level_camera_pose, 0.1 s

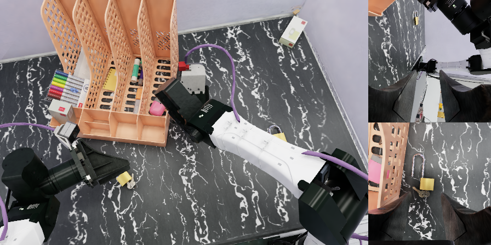R 10 671 286, -3 74 67, 100 1 4, 47. L -148 586 112, 84 19 51, 18 -98 6, 34. Camera 753, -1 94 34, 100 1 0
R503668321497574567600501504047 L463646278584519551518402506034

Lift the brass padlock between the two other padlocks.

R504670322500574567600499502046 L463644273586515549516401502035
